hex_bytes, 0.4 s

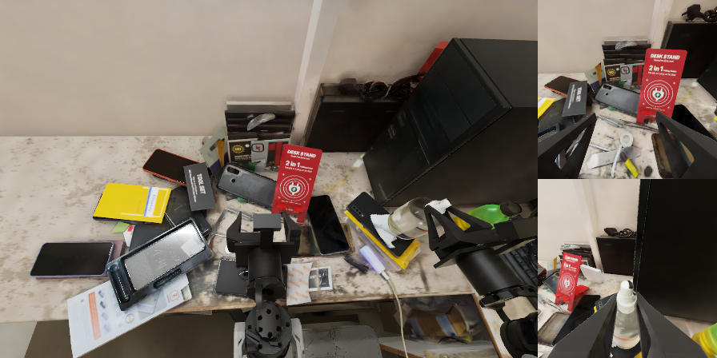R 341 386 154, -19 21 96, 98 1 19, 27. L 14 455 159, -3 36 93, 100 1 3, 89. Camera 586, 5 88 48, 100 -6 0

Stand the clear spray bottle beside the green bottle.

781A4862E800800800D67800800800800800800028
